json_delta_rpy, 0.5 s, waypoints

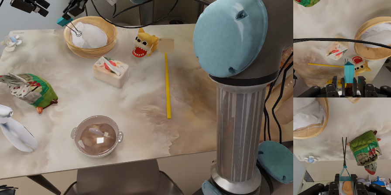R 579 139 304, 0 71 -71, -100 2 2, 25. L 572 205 330, 0 -70 -71, 100 0 0, 42. Camera -120 -1 748, 56 -15 -81, -16 -98 8

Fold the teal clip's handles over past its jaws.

{"right": {"position": {"x": 136.2, "y": -23.8, "z": -85.7}, "rotation": {"roll": -21.4, "pitch": 5.3, "yaw": -29.1}, "grip": 0.00}, "left": {"position": {"x": 0.1, "y": 0.0, "z": -0.2}, "rotation": {"roll": 0.1, "pitch": 0.1, "yaw": 0.0}}}
